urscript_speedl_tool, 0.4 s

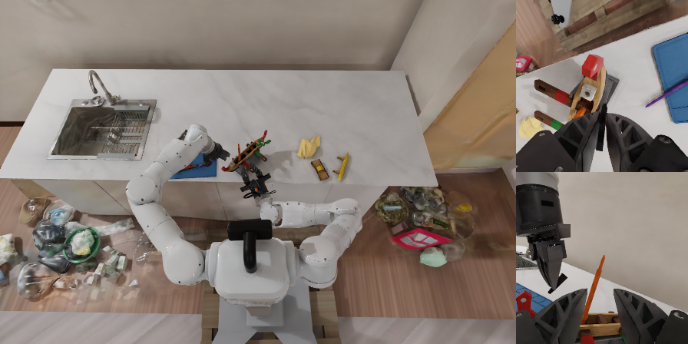R -68 1136 657, -40 -12 91, 89 -29 35, 26. L -184 1182 735, 34 92 20, -88 24 40, 6. Camera 1351, -2 88 48, 100 2 0

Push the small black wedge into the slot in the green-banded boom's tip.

speedl(in_tool([0.000, 0.000, 0.000, 0.00, 0.00, 0.00]), a=5) # right
rq_move(169) # right
speedl(in_tool([-0.008, -0.032, -0.004, -0.01, 0.05, 0.71]), a=5) # left
rq_move(255) # left
